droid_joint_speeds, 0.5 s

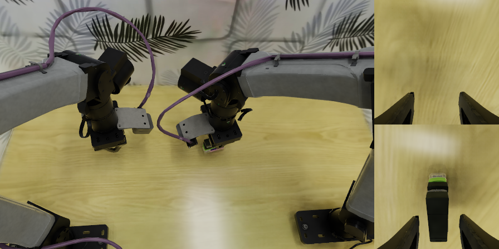R joints 50 110 75 -57 0 -53, 220 -49 59, -1 -2 -100, 97 22 -1, 37. L joints -26 87 53 -57 0 51, 218 204 77, -1 1 -100, -98 -22 0, 41. Camera -66 68 652, 48 -7 -87, -7 -100 4

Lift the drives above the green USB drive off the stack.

[0.00, 0.02, -0.04, 0.06, 0.00, 0.00, 0.59, 0.00, 0.00, 0.00, 0.00, 0.00, 0.00, 0.55]
